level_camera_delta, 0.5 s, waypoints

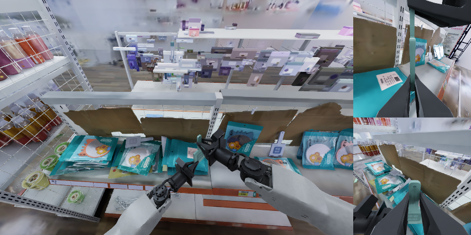R 105 449 303, -63 28 72, 75 0 66, 22. L 97 571 267, 75 2 66, 65 -21 -73, 7. Base. Camera 723, 0 70 71, 100 0 0

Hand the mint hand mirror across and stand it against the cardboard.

R499503499499500499478 L500500500500500500538 B500500500
